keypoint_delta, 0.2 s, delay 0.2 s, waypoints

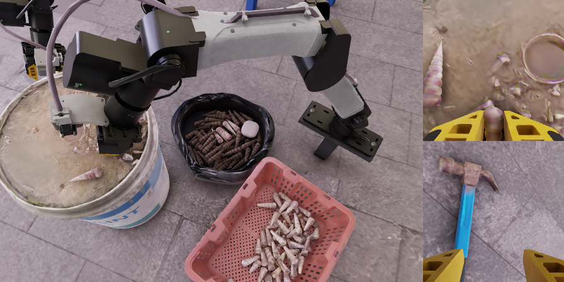R -484 658 550, -22 86 -46, -82 -42 -38, 47. L -200 467 236, -57 80 -18, -30 0 95, 14. Camera 845, -1 89 45, 100 1 0

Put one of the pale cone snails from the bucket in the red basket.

R502501500502502501495498498 L500500501502500491498500506
